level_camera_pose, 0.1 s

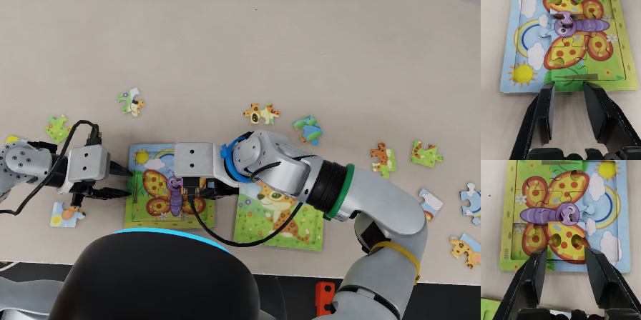R -63 650 176, -57 82 -1, -3 -1 100, 39. L -192 657 174, 74 67 0, 1 0 -100, 29. Camera 672, 0 95 31, 100 0 0
R484662294443582499497499600039 L452664294574567500501500400029

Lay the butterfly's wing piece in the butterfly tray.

R485663294443582498497500600034 L451666292573568499502497400030
